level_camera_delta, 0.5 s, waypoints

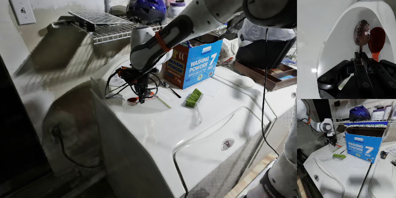R -19 521 731, 0 100 -2, -54 2 84, 8. Camera 539, 2 57 82, 100 -3 0

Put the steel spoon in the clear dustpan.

R504504497501501501512
